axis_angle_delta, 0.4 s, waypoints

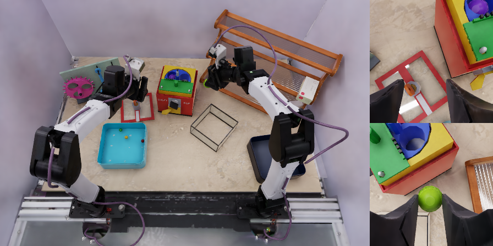R 469 -109 191, 50 68 -53, 78 -62 -6, 32. L 443 173 169, 78 -36 -51, -43 -90 -2, 57. Camera -155 3 963, 48 -2 -88, 0 -100 2

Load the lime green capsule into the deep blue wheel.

right position: 4.3 9.4 4.6; rotation: 0.24 -0.32 0.92 20.6; gripper: 0.0
left position: -2.1 4.0 -10.0; rotation: -0.06 0.00 1.00 15.9; gripper: 5.7
